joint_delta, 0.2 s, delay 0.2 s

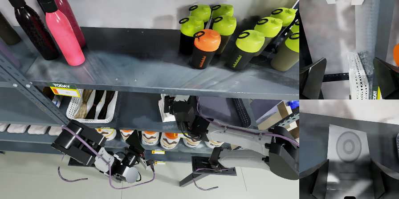R joints 60 65 33 12 49 15, 264 -96 173, 96 16 -23, 17 -99 0, 67. L joints -110 101 12 53 -82 55, 99 82 73, 89 -45 -8, -6 4 -100, 87. Camera -177 1 820, 56 3 -83, 6 -100 0

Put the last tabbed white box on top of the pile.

R480521510500469499460 L500500500500500500501
